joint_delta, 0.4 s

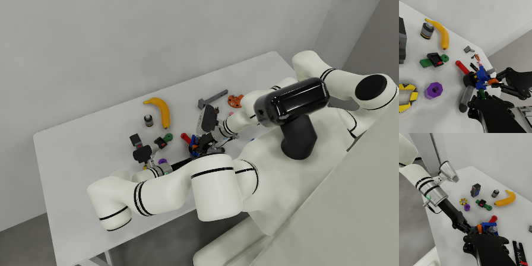R joints 65 107 -152 -101 29 63 54, 304 91 120, 35 43 -83, 78 -63 0, 11. L joints -24 -82 157 56 9 49 -101, 286 121 79, 20 -82 -53, -42 -56 71, 17. Camera -176 348 1035, 48 -27 -83, -49 -87 0

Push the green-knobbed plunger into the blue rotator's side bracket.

R493506492511491491500489 L500500500500500500500483
